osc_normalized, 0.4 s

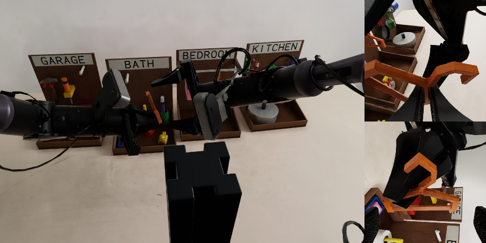R 331 -4 227, 22 92 -31, 25 26 93, 93. L 312 17 200, 32 -89 -32, -95 -30 -12, 6. Camera -132 -8 579, 76 -5 -65, -7 -100 0

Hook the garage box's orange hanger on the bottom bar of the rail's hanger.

[-0.008, 0.060, -0.025, -0.005, -0.009, 0.016, -0.88, 0.000, 0.000, 0.000, 0.000, 0.000, 0.000, 1.00]
